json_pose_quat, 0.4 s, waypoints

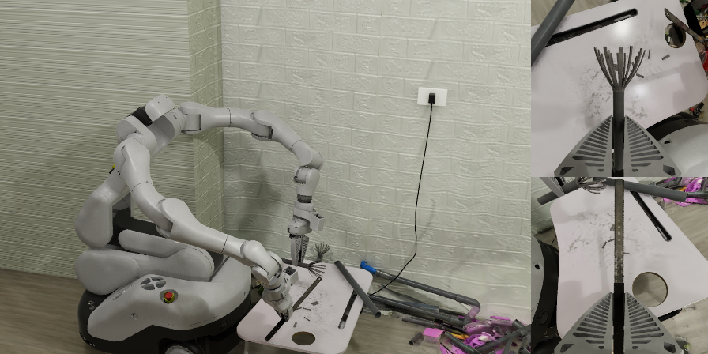R 566 -197 84, 1 51 -86, 92 -33 -19, 16. L 520 109 124, -3 -23 -97, -42 -88 22, 16. Camera 1166 -2169 1462, -30 87 -38, 95 32 0
{"right": {"position": [0.566, -0.197, 0.084], "rotation": [0.220, -0.802, -0.535, -0.151], "gripper": 0.016}, "left": {"position": [0.520, 0.109, 0.124], "rotation": [0.118, 0.969, -0.216, 0.012], "gripper": 0.016}}

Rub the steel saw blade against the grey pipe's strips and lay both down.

{"right": {"position": [0.562, -0.153, 0.085], "rotation": [0.165, -0.876, -0.411, -0.190], "gripper": 0.010}, "left": {"position": [0.544, 0.107, 0.132], "rotation": [0.125, 0.946, -0.284, 0.090], "gripper": 0.000}}
